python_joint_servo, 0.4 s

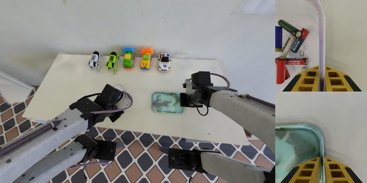R joints 3 85 41 -30 2 2, 278 -219 19, 26 -1 -97, 0 -100 1, 5. L joints -27 64 28 -34 -4 20, 201 143 37, 34 -9 -94, -69 -70 -18, 2. Camera 56 4 563, 43 7 -90, 10 -99 -3
right.servo_j([0.051, 1.492, 0.708, -0.523, 0.027, 0.042])
right.gripper.move(0.005)
left.servo_j([-0.471, 1.113, 0.489, -0.601, -0.071, 0.353])
left.gripper.move(0.002)

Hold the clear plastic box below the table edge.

right.servo_j([0.053, 1.493, 0.707, -0.513, 0.036, 0.042])
right.gripper.move(0.026)
left.servo_j([-0.466, 1.121, 0.476, -0.588, 0.005, 0.350])
left.gripper.move(0.031)
